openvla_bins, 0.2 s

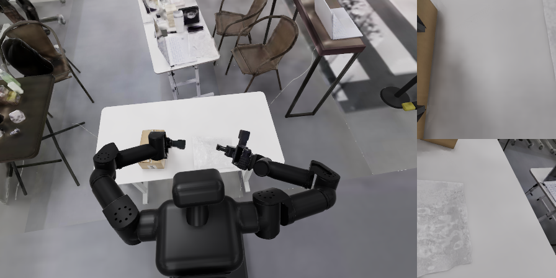R 90 45 1213, -39 -23 89, 88 18 43, 106. L -261 69 1358, -6 27 96, 0 96 -27, 80. Camera 1286, -2 -47 -88

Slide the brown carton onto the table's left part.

128 128 128 128 128 128 255 108 128 128 128 127 127 192
